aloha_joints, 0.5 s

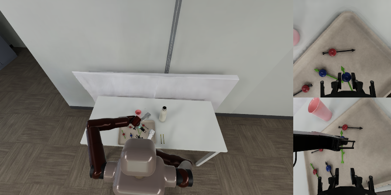R joints 27 21 -74 -120 83 -16 -79, 340 43 72, 68 25 -69, -23 -82 -53, 27. L joints -92 28 109 -94 -129 46 40, 433 37 59, 20 -17 -97, -65 -76 0, 24. Camera -118 -35 1232, 63 4 -77, 7 -100 1
[-1.604, 0.487, 1.902, -1.646, -2.246, 0.803, 0.704, 0.36, 0.464, 0.367, -1.284, -2.096, 1.450, -0.275, -1.381, 0.41]

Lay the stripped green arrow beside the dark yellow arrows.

[-1.607, 0.486, 1.873, -1.684, -2.338, 0.767, 0.809, 0.14, 0.461, 0.336, -1.251, -2.030, 1.461, -0.245, -1.341, 0.42]
